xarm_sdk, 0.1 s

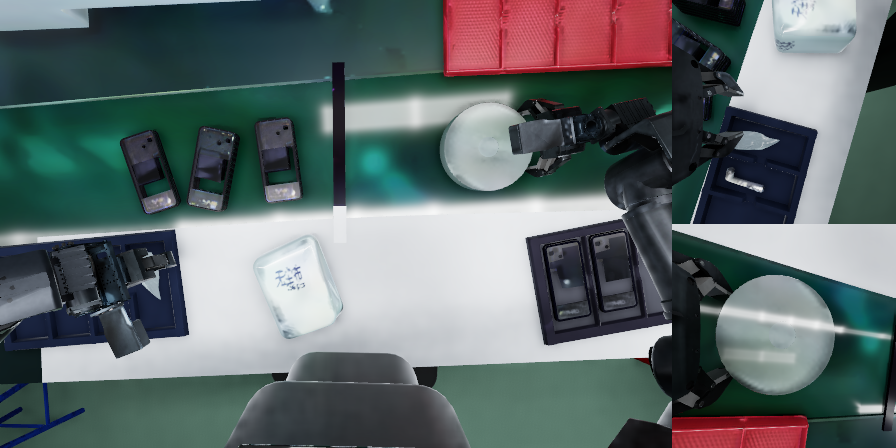R 362 -332 10, -5 28 -96, 98 18 0, 98. L 127 372 92, -9 -5 -99, -36 93 -2, 57. Camera 276 -8 861, -9 5 -99, 0 -100 -5
right.set_servo_cartesian([362.2, -331.7, 10.2, 179.7, -16.6, 100.2])
right.set_gripper_position(781)
left.set_servo_cartesian([127.2, 372.1, 92.4, -179.1, -5.9, -159.3])
left.set_gripper_position(455)

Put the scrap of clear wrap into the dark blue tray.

right.set_servo_cartesian([362.3, -331.8, 10.2, 179.7, -16.6, 100.2])
right.set_gripper_position(763)
left.set_servo_cartesian([140.1, 337.9, 94.3, -178.2, -7.3, -155.9])
left.set_gripper_position(463)
